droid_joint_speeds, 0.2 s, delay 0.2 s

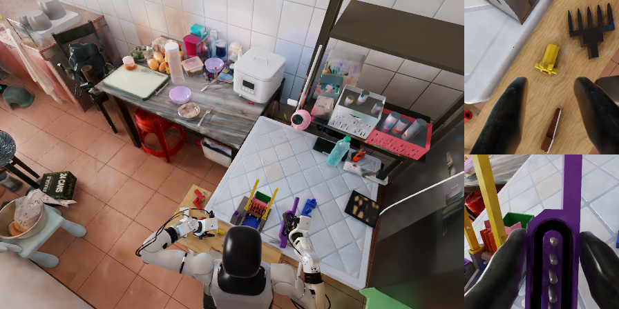R joints 9 -39 -23 -41 81 39 -20, 271 -209 154, 91 14 -38, 0 -94 -34, 42. L joints -93 103 -108 -33 -49 14 -31, 207 134 90, 17 -54 -82, -98 -19 -8, 41. Camera -139 36 1199, 57 3 -82, 8 -100 2

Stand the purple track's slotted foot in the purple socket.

[-0.10, 0.31, 0.47, -0.17, -0.62, -0.28, 0.26, 1.00, 0.21, -0.03, -0.11, -0.01, -0.26, -0.51, 0.33, 0.50]
